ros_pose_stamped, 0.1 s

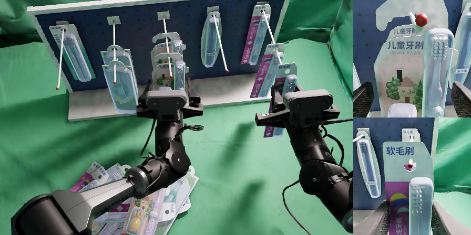R 409 -212 274, 97 11 -22, 11 -99 0, 40. L 460 36 226, 100 3 -9, 2 -100 -2, 83. Camera -8 4 908, 49 2 -87, 0 -100 -2
right_pose: {position: {x: 0.4086, y: -0.2120, z: 0.2743}, orientation: {x: -0.781, y: -0.043, z: -0.622, w: 0.035}}
right_gripper: {position: 0.0398}
left_pose: {position: {x: 0.4598, y: 0.0355, z: 0.2260}, orientation: {x: -0.737, y: -0.002, z: -0.675, w: 0.016}}
left_gripper: {position: 0.0828}

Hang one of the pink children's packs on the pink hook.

right_pose: {position: {x: 0.4086, y: -0.2119, z: 0.2743}, orientation: {x: -0.781, y: -0.043, z: -0.622, w: 0.036}}
right_gripper: {position: 0.0286}
left_pose: {position: {x: 0.4607, y: 0.0354, z: 0.2229}, orientation: {x: -0.736, y: -0.003, z: -0.677, w: 0.021}}
left_gripper: {position: 0.0706}
